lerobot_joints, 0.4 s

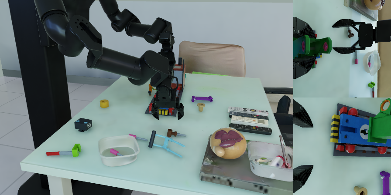R joints -41 -28 68 -70 0 13 51, 433 -47 31, -2 52 -86, 99 13 5, 81. L joints -10 39 -29 -106 -4 24 -62, 377 88 142, 5 -70 -71, -100 -6 -1, 36. Camera 648 -1114 556, -26 89 -37, 96 28 0
{"right_j1.pos": -41.3, "right_j2.pos": -28.1, "right_j3.pos": 67.5, "right_j4.pos": -69.5, "right_j5.pos": 0.4, "right_j6.pos": 12.5, "right_j7.pos": 50.9, "right_grip.pos": 77, "left_j1.pos": -9.9, "left_j2.pos": 38.7, "left_j3.pos": -28.9, "left_j4.pos": -105.8, "left_j5.pos": -4.0, "left_j6.pos": 23.8, "left_j7.pos": -62.4, "left_grip.pos": 34}

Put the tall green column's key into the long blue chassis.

{"right_j1.pos": -41.3, "right_j2.pos": -28.1, "right_j3.pos": 67.5, "right_j4.pos": -69.5, "right_j5.pos": 0.4, "right_j6.pos": 12.5, "right_j7.pos": 50.9, "right_grip.pos": 78, "left_j1.pos": -10.0, "left_j2.pos": 37.8, "left_j3.pos": -29.7, "left_j4.pos": -103.2, "left_j5.pos": -4.7, "left_j6.pos": 21.5, "left_j7.pos": -61.9, "left_grip.pos": 0}
